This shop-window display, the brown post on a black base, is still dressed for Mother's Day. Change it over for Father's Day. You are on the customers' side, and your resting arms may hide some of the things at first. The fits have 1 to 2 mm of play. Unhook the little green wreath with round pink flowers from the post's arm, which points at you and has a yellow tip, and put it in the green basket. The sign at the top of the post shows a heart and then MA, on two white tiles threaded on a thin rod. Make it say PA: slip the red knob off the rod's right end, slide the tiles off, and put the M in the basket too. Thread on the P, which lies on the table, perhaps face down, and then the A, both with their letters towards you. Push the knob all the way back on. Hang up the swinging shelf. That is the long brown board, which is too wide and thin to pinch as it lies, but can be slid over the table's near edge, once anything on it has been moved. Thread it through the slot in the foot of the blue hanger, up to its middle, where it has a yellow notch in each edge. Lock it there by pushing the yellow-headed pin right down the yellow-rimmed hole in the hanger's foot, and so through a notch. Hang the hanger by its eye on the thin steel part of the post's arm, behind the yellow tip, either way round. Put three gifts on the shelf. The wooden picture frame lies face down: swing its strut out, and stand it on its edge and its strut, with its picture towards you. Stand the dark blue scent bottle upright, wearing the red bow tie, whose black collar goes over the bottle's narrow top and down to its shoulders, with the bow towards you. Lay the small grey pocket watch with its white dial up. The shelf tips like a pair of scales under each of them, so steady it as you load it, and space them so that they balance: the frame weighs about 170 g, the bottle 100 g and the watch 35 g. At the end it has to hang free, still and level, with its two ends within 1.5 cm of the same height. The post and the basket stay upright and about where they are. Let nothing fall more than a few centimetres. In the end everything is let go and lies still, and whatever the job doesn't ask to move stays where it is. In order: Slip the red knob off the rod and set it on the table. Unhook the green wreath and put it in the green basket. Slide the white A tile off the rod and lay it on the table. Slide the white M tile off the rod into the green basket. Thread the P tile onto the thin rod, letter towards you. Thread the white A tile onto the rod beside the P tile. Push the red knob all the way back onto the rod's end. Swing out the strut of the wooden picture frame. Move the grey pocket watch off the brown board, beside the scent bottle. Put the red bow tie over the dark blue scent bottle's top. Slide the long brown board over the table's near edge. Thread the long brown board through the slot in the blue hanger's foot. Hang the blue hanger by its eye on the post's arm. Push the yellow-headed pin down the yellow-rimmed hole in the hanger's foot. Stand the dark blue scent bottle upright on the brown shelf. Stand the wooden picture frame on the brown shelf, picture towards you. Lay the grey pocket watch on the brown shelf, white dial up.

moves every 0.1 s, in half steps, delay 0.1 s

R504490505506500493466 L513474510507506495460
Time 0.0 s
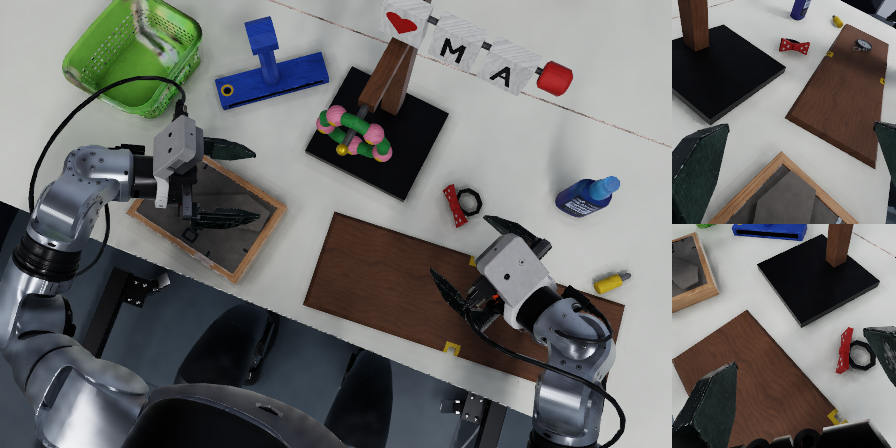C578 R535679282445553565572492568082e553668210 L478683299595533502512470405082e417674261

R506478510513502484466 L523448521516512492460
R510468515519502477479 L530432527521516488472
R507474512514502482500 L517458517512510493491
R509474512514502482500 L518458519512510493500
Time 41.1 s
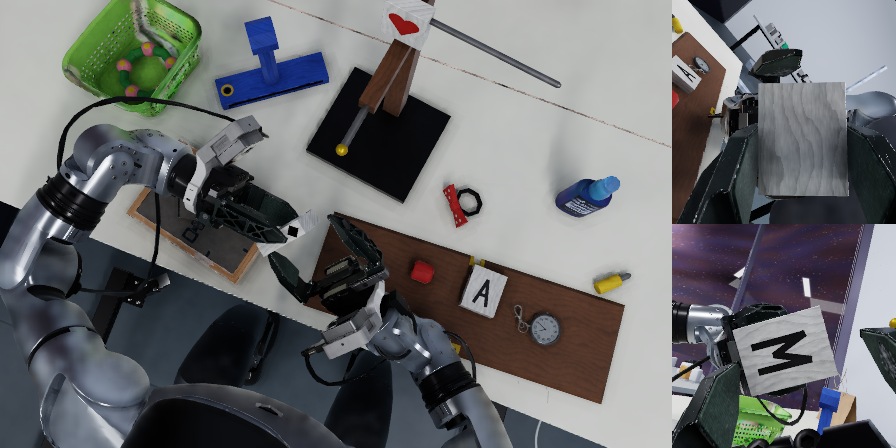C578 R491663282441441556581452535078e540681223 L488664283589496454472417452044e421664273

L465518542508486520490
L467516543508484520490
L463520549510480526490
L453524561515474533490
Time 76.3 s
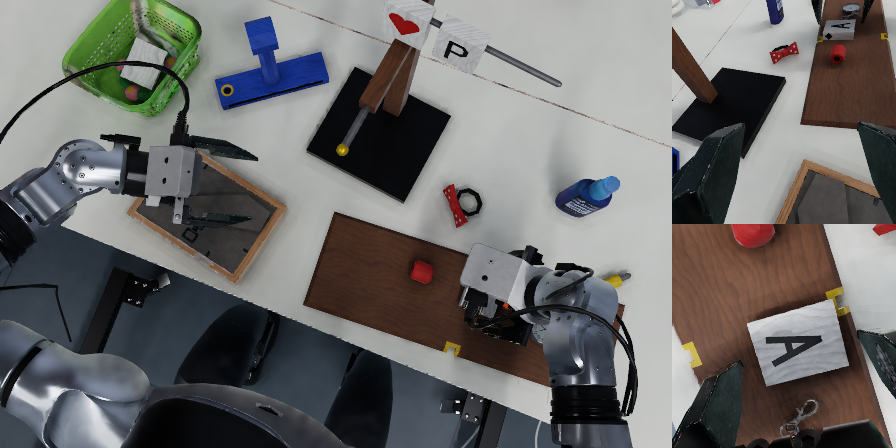C578 R548704270468594513539501592074e557655219 L478676296593537497490516402064e409644263

R495518504
R497512503
R498510501501498497492
R499510503501498497492
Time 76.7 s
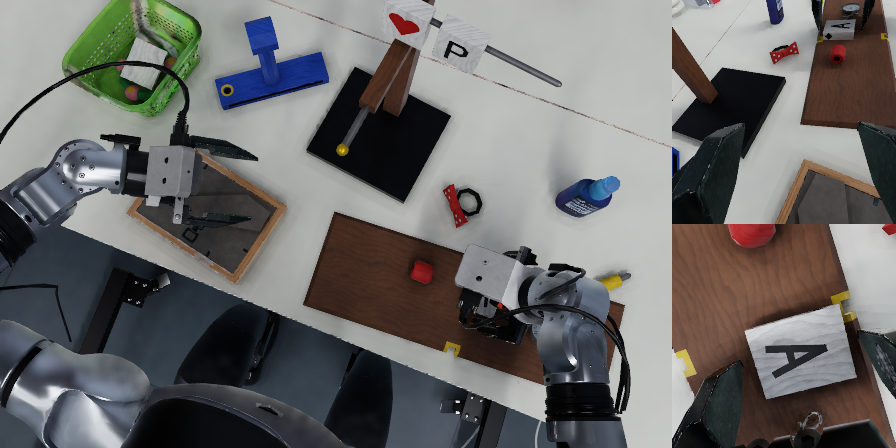C578 R547706270468594514539500592072e557657219 L478676296593537497490516402064e409644263

R497508503499496498484
R499506503499496498484
R501502502501498497484
R501500502501498497484
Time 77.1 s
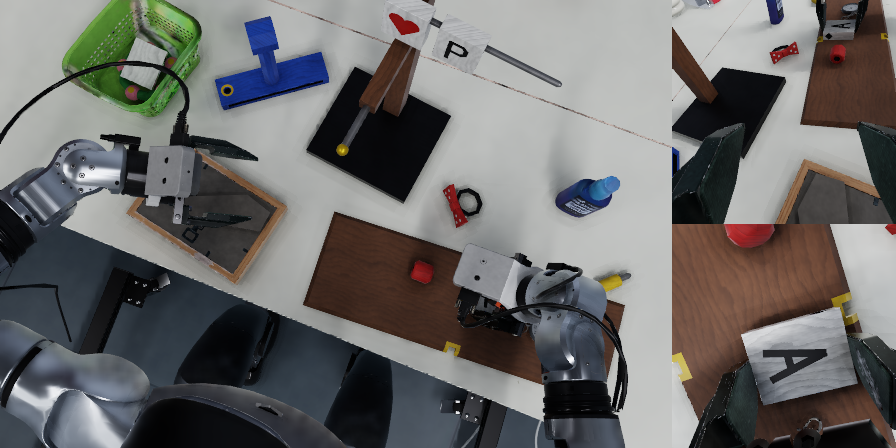C578 R547707271468594513539500592056e557657219 L478676296593537497490516402064e409644263

R500500500501498497492
R500500500499498498492
R500500500499498498492
hold
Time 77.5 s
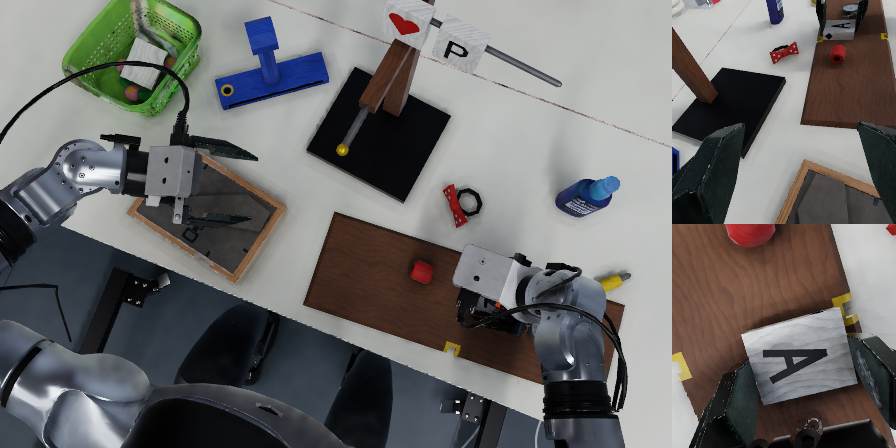C578 R547707271468594513538500592056e557657219 L478676296593537497490516402064e409644263

hold
hold
R501468502504500499490
R501436504506500498490
R503420518521500494490
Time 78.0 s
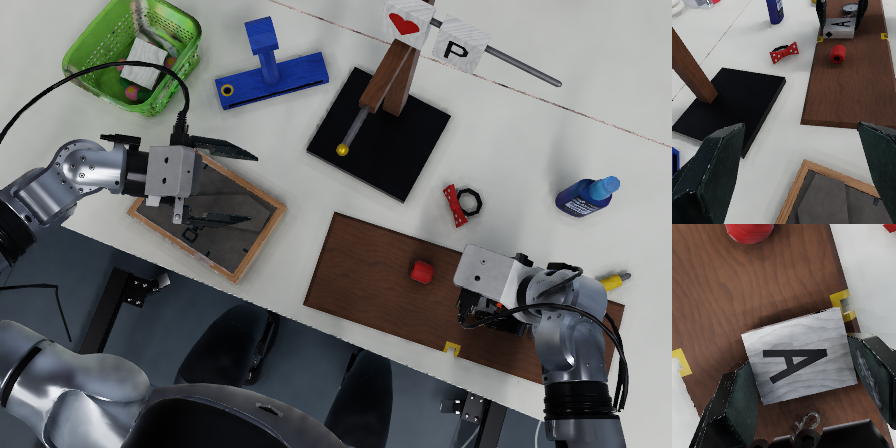C578 R548703270471595514538498592056e557655218 L478676296593537497490516402064e409644263

R502424532533502491490
R506432536540502487490
R506434538541502484490
R506434538541502484490
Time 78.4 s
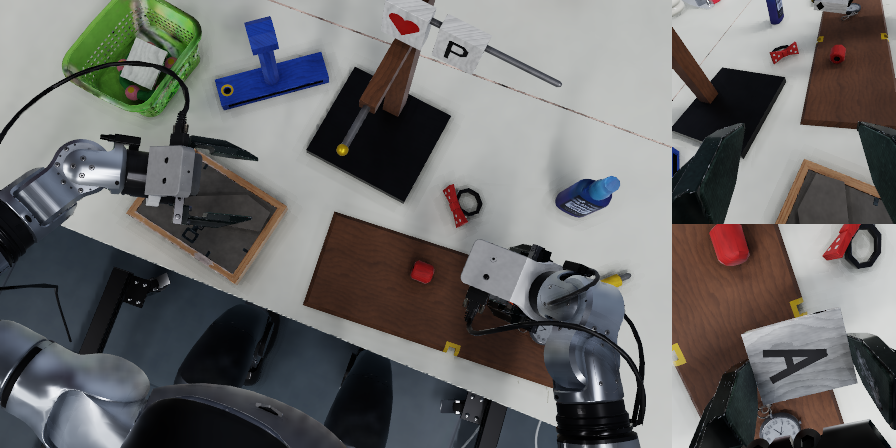C578 R550691276480592533538477590056e559650215 L478676296593537497490516402064e409644263

R509434539543502483490
R511434539544502485490
R511434539543502483490
R511430539543500483490
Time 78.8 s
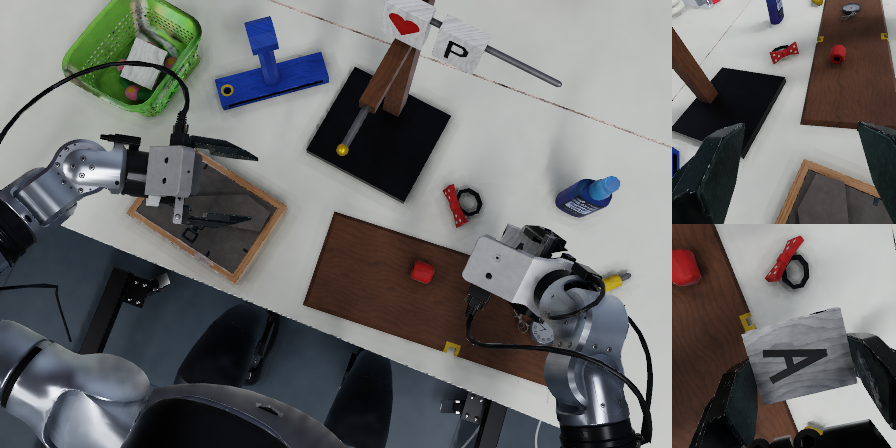C578 R552682281489585551536455582056e559647212 L478676296593537497490516402064e409644263

R511430539542500481490
R516432536544502481490
R515432537544502481490
R516430536544502481490
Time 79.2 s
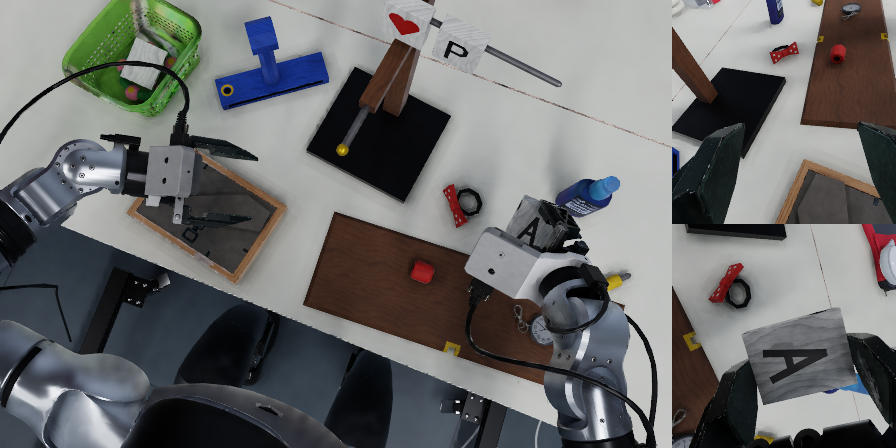C578 R555671288499569573530431566056e559645210 L478676296593537497490516402064e409644263

R515428537543502479490
R516430535543504479490
R516430535543504479490
R516428535544502481490
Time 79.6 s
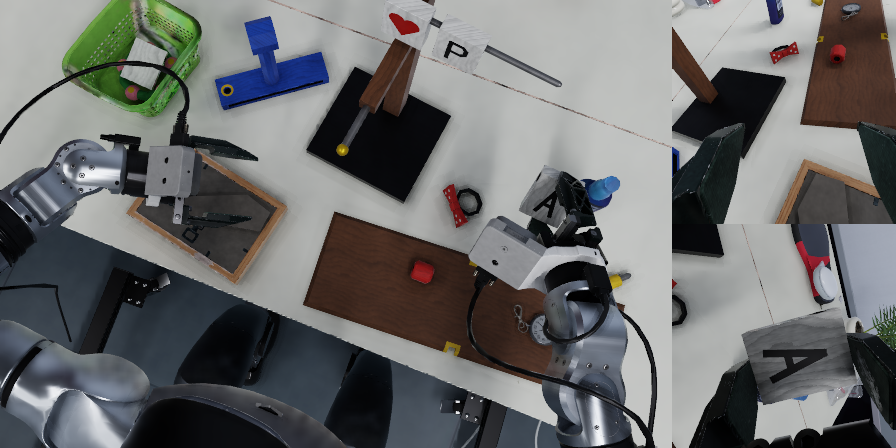C578 R557660294507549587521414547056e559645210 L478676296593537497490516402064e409644263

R516428535544502481490
R518428534543504479490
R518428534543504479490
R519432531541504479490
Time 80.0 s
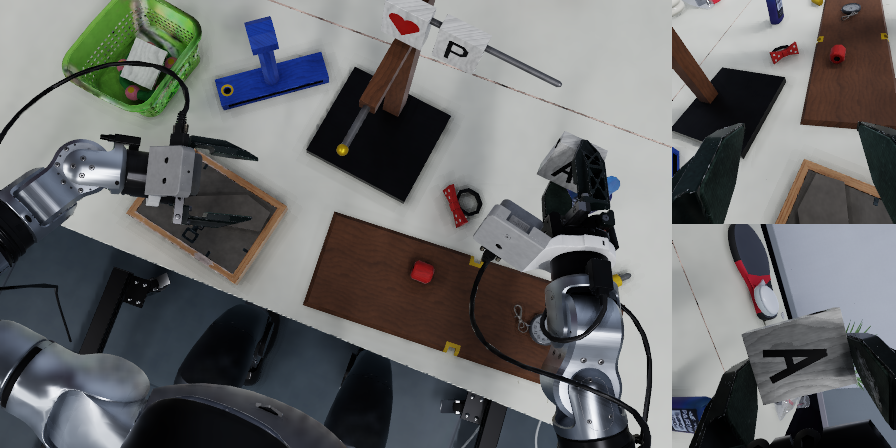C578 R558648300511524596511403523056e559647213 L478676296593537497490516402064e409644263

R521434531539504480490
R510452524529504486490
R500470517518504491490
R494484513510502494490
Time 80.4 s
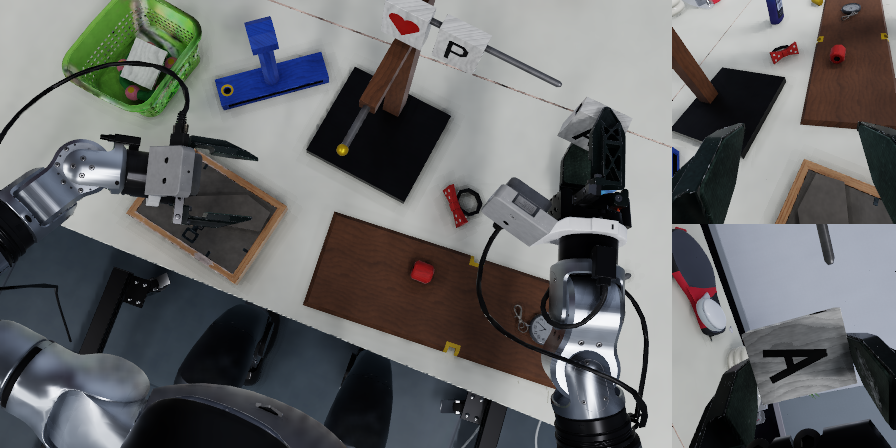C578 R560641304514507599504400506056e559650216 L478676296593537497490516402064e409644263

R494486511509502494490
R492486512507500497490
R494486511507502497490
R495486509507502497490
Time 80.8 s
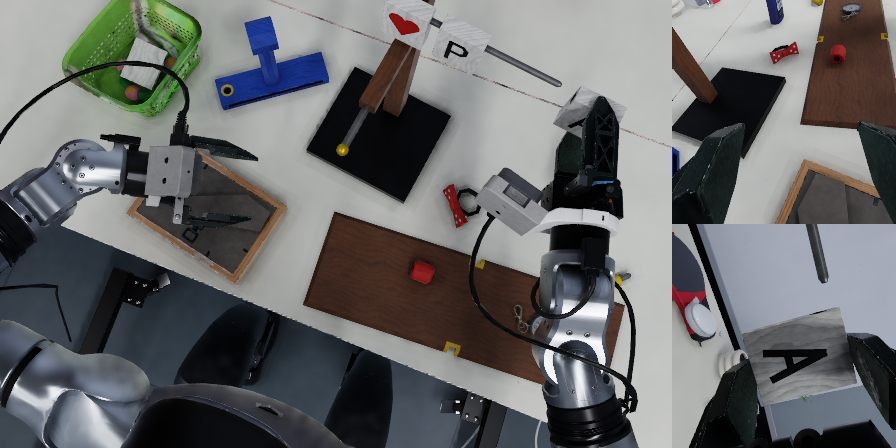C578 R557639307514502599501400502056e558651219 L478676296593537497490516402064e409644263

R500490504506502498490
R501492502
R500492500
R502492499
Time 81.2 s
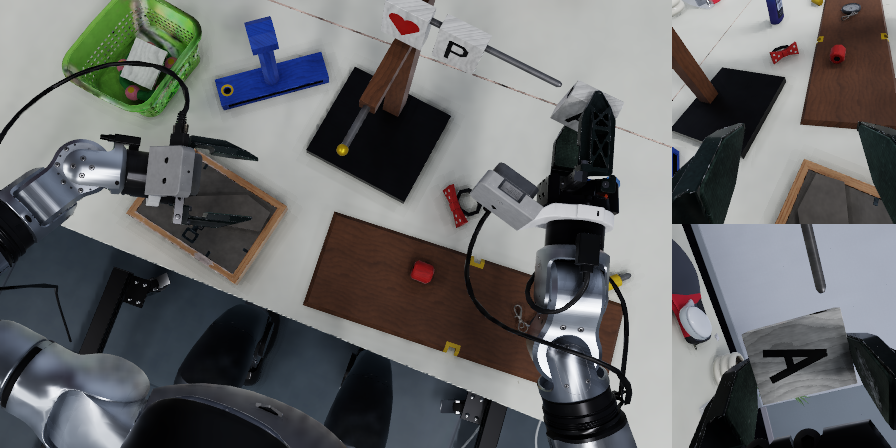C578 R557638307515501599501400501056e558651220 L478676296593537497490516402064e409644263

R502492499
R500492500
R502492499
R502494499
R502496499
hold
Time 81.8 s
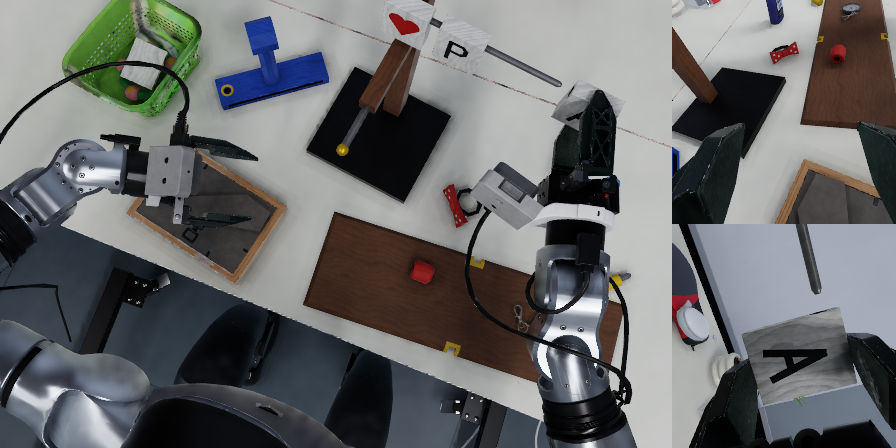C578 R557638307515500599500400499056e558651220 L478676296593537497490516402064e409644263

hold
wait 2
R495500504
R490498506
R488502507
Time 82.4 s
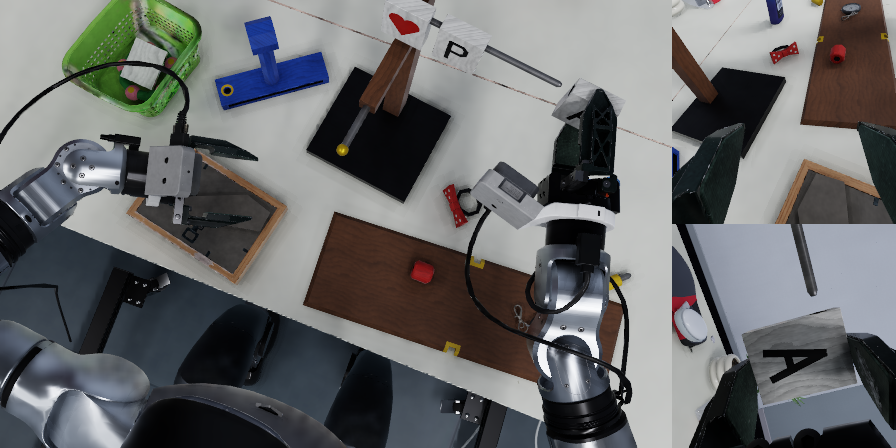C578 R557637308515498599500400498056e558651221 L478676296593537497490516402064e409644263

R488506507
R485506506
R485504506
R485506506
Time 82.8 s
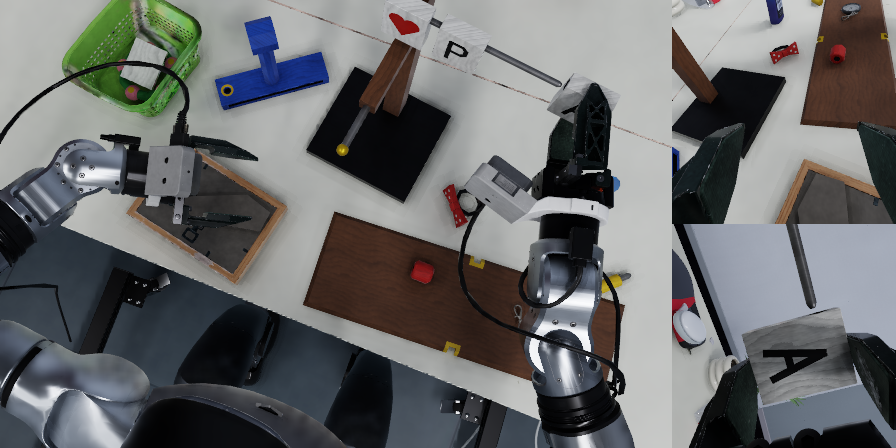C578 R556637309516499599500400499056e558652222 L478676296593537497490516402064e409644263

R485504506
R483506507
R480504508
R480504508
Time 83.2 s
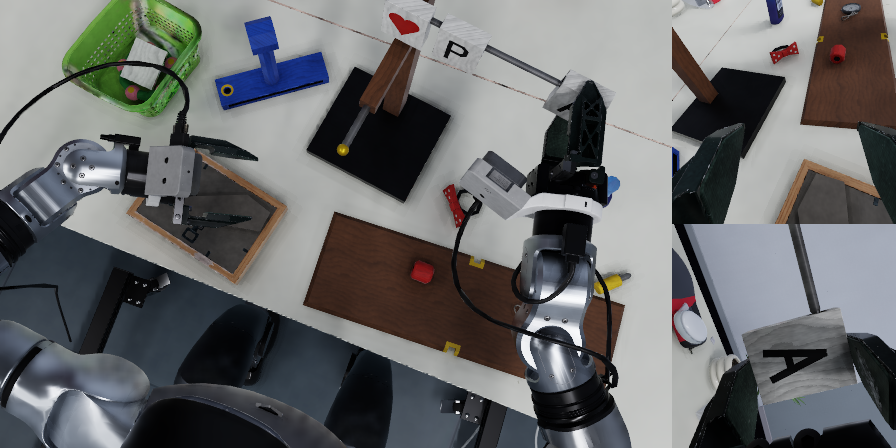C578 R555637310518499598501400499056e557652224 L478676296593537497490516402064e409644263

R476502510
R476500510
R483502507
R488502503
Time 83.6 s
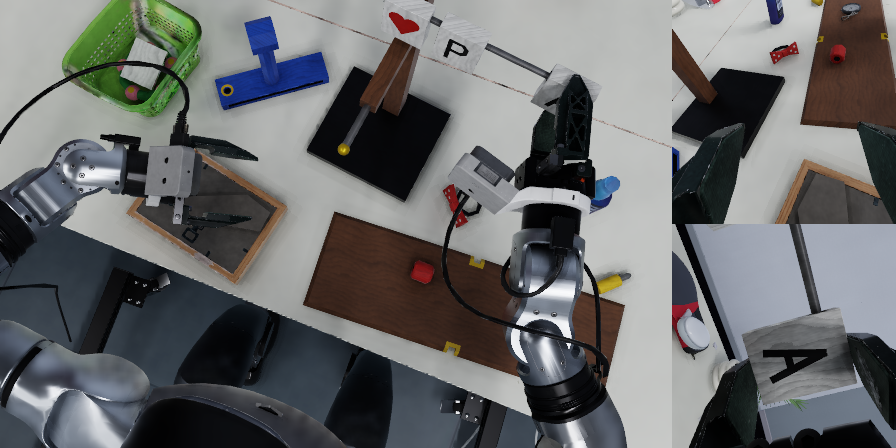C578 R552637311516499599500400499056e557652226 L478676296593537497490516402064e409644263

R492502501
R492502501
R492502501
R492502501
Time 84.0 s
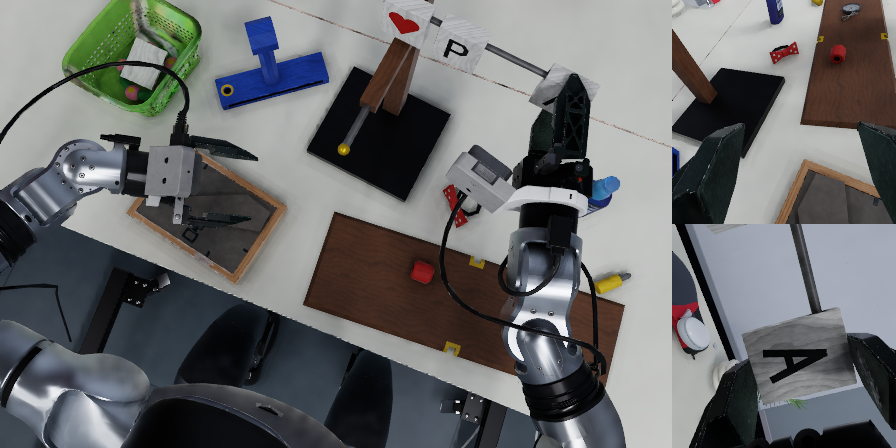C578 R552637311516499599500400499056e557653226 L478676296593537497490516402064e409644263

R494502500
R496500501
hold
hold
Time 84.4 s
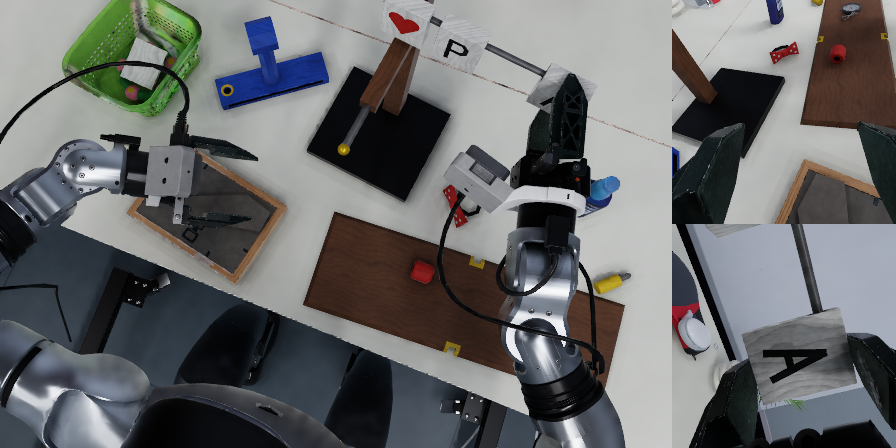C578 R551637311516499599500400499056e557653227 L478676296593537497490516402064e409644263

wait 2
R482500509501498502490
R470500516
R465502520
R481502512
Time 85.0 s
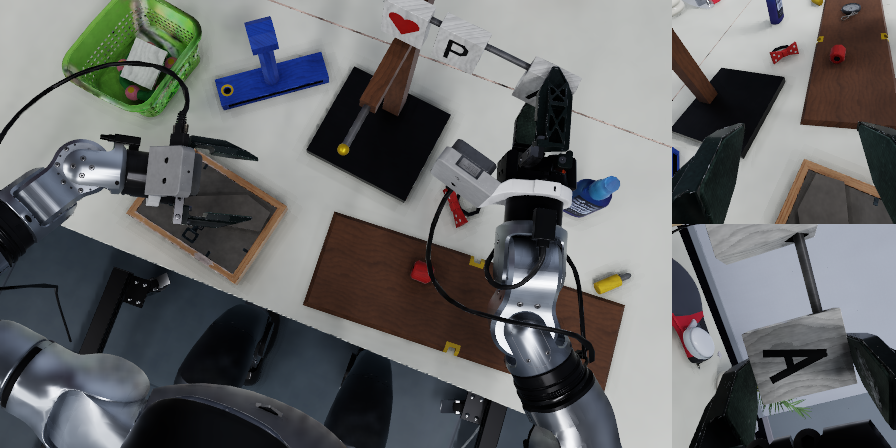C578 R546637314513499599501400499056e556653229 L478676296593537497490516402064e409644263

R487502510
R488500509498500501490
R487500510
R488502509
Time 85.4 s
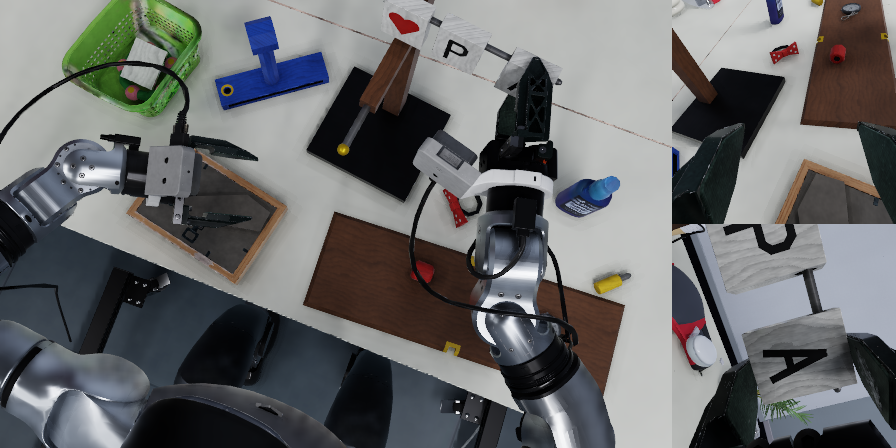C578 R543637315513500599501400500056e554654233 L478676296593537497490516402064e409644263

R490502508
R491500510
R491500510
R496502506
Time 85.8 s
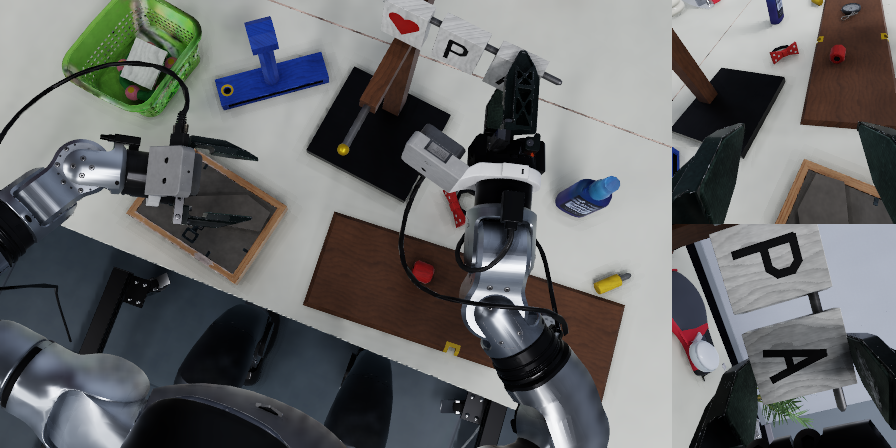C578 R540637317512500599501400500056e553654235 L478676296593537497490516402064e409644263

hold
R504500500
R504500500
R504500500
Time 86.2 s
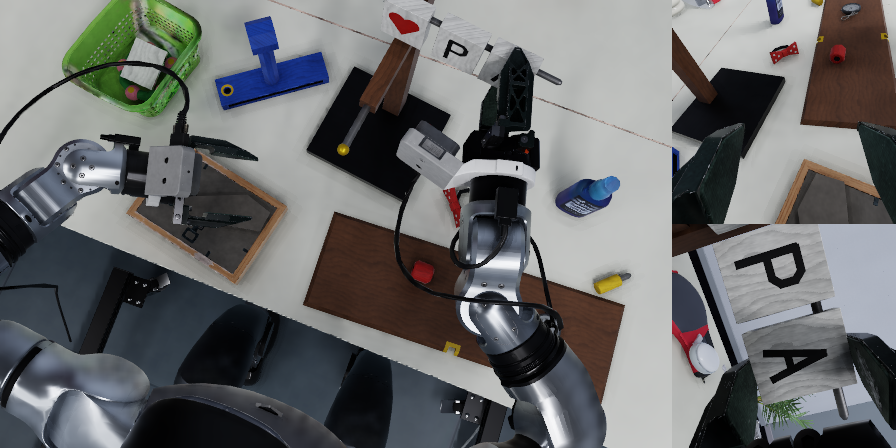C578 R540637317513500599501400500056e553654236 L478676296593537497490516402064e409644263

R504500500
R504500500
hold
hold
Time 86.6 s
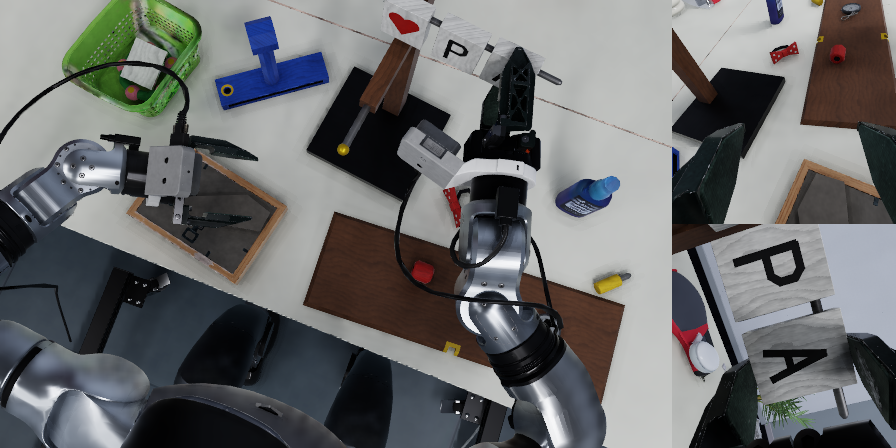C578 R540637317513500599501400500056e553654236 L478676296593537497490516402064e409644263

hold
R500500500500500500520
R500500500500500500520
R500500500500500500514
hold
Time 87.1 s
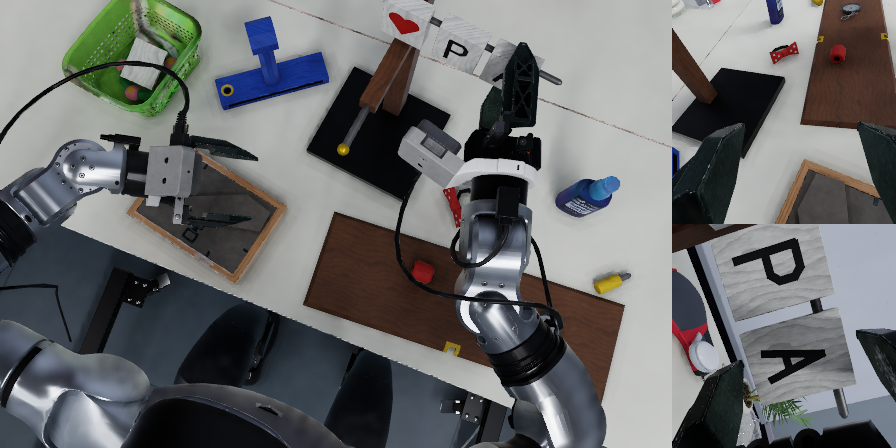C578 R541637317513500599501400500074e553654236 L478676296593537497490516402064e409644263

hold
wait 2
R496502469
R492504441498500501500
R488500442
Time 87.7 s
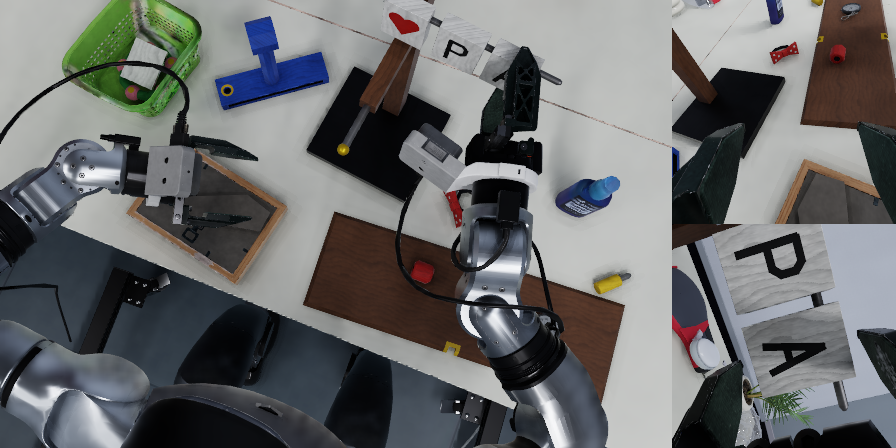C578 R541639313515501599501400501074e554653234 L478676296593537497490516402064e409644263

R485504461487496510492
R490518474472496515492
R492534475459498522484
R491542478458498523484
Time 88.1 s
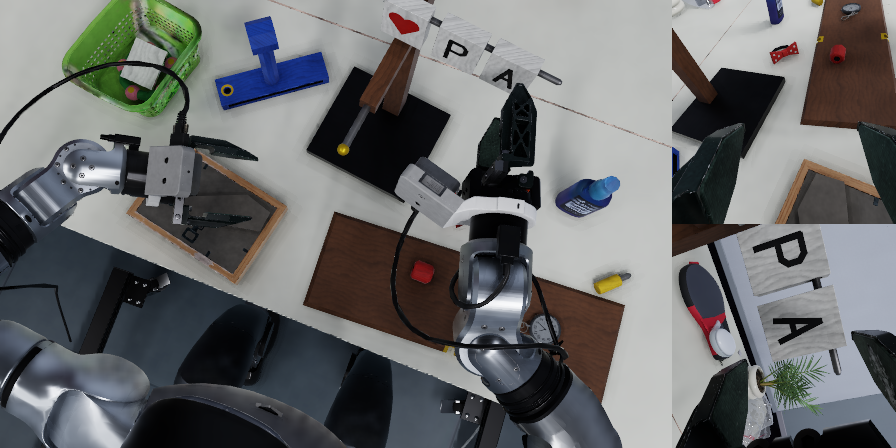C578 R540640307513514598507401513062e556652230 L478676296593537497490516402064e409644263

R491548478456498524486
R490552476455496522494
R490554474455496522500
R489558472455496522500
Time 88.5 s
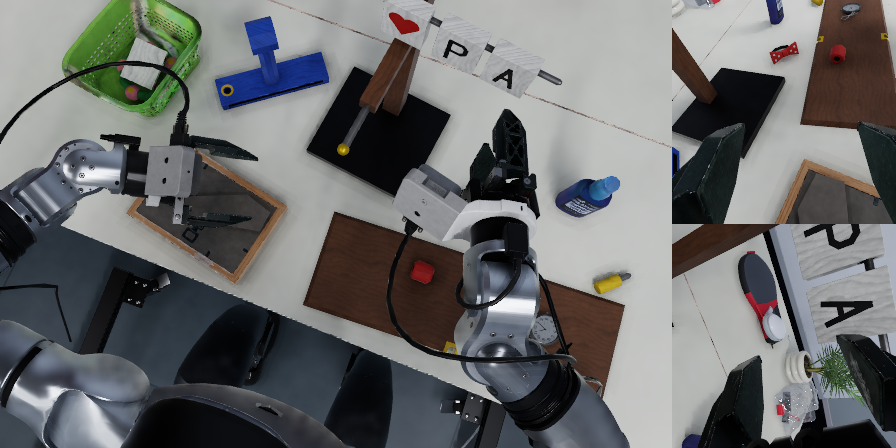C578 R538646304509537593518408535049e556650230 L478676296593537497490516402064e409644263

R490560469456498524500
R489564468456500524500
R491566465458500523500
R490570463455500522500
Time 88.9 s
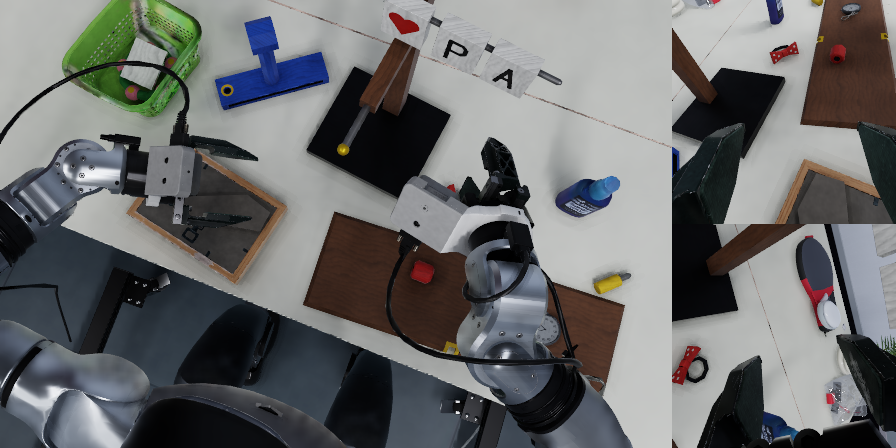C578 R536657298501561579529424558049e556649230 L478676296593537497490516402064e409644263

R489574461455498522500
R488576459455498522500
R488582458453498523500
R487580456456498524500
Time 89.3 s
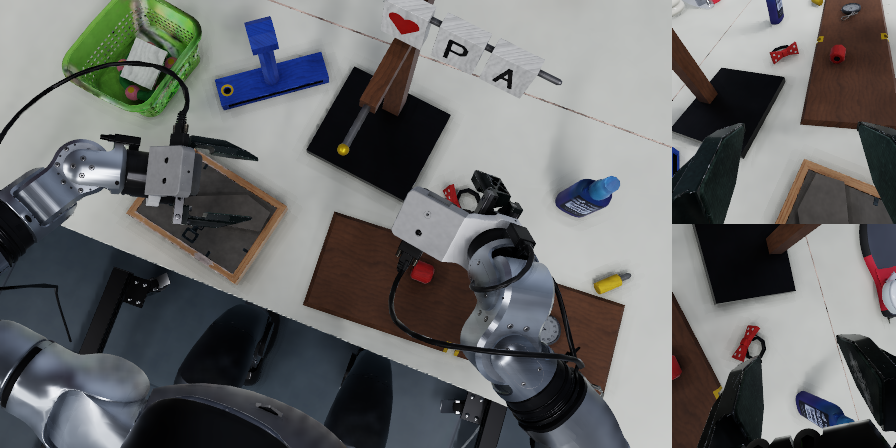C578 R535669292493579561537445575049e556651229 L478676296593537497490516402064e409644263

R484584455454498525500
R484584453456498524500
R488554468470498516500
R488552468471498514500
